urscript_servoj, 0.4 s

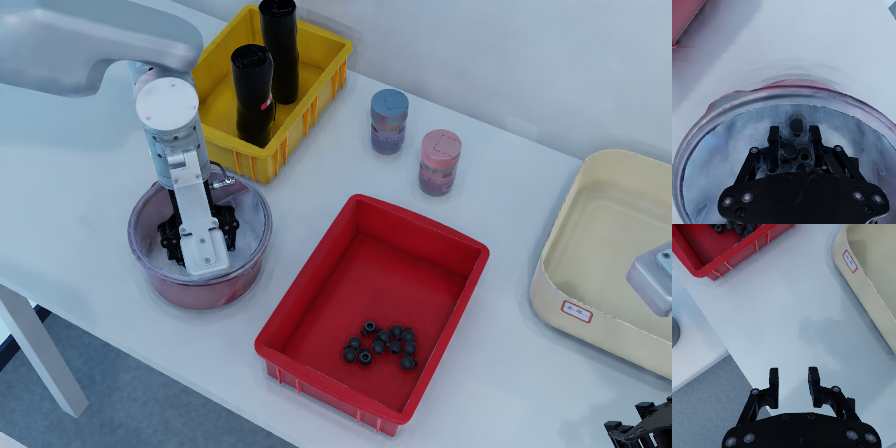R joints 109 87 -105 -102 37 40 67, 393 -347 194, 24 40 -89, 86 -51 0, 27. L joints -105 28 128 -85 -27 -2 -58, 418 138 40, -11 -14 -98, -75 66 -1, 26. Camera 33 -265 853, 50 30 -81, 51 -86 0
servoj([1.8959, 1.5185, -1.8259, -1.7794, 0.6406, 0.6948, 1.1674]) # right
rq_move(155) # right
servoj([-1.8329, 0.4918, 2.2420, -1.4844, -0.4633, -0.0262, -1.0167]) # left
rq_move(161) # left

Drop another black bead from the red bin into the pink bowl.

servoj([-1.9444, 0.4806, 2.1763, -1.5019, -0.5567, -0.0218, -1.1549]) # left
rq_move(156) # left
